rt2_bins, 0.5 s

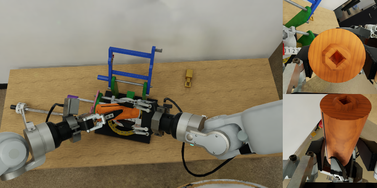R 407 90 476, 41 85 -34, -79 14 -60, 48. L 407 103 481, 42 -84 -34, -35 -49 80, 56. Camera 129 45 1214, 41 -3 -91, -6 -100 0

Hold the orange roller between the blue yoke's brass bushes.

0 128 128 128 128 128 128 246 112 163 142 128 128 128 102
